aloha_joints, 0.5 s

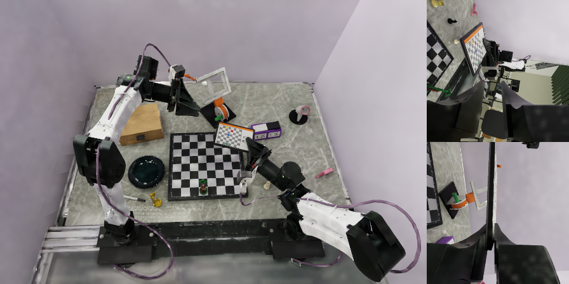R joints 31 51 6 49 -15 -82, 263 -130 221, 68 73 7, 3 -12 99, 7. L joints -14 109 106 -53 71 -31, 338 49 322, -6 -96 -27, -10 -26 96, 26. Camera -173 22 953, 52 -4 -86, -4 -100 2
[-0.252, 1.898, 1.852, -0.932, 1.238, -0.540, 0.30, 0.549, 0.898, 0.106, 0.857, -0.261, -1.435, 0.08]

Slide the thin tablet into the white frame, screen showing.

[-0.252, 1.898, 1.852, -0.932, 1.238, -0.538, 0.31, 0.599, 1.118, 0.204, 1.166, -0.176, -1.405, 0.00]
